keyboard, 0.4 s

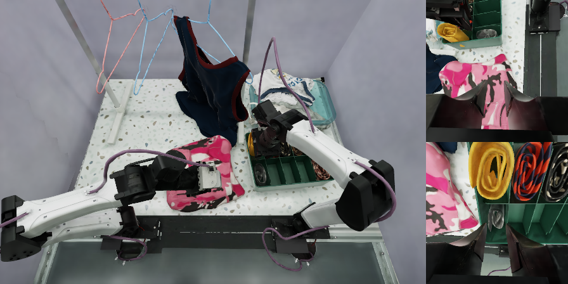R 186 725 346, -3 97 25, 99 0 11, 35. L 0 651 218, 85 50 17, 9 17 -98, 30. Camera 854, 0 87 48, 100 0 0

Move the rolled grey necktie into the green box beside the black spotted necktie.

R> a1 f11 x1 L> x1
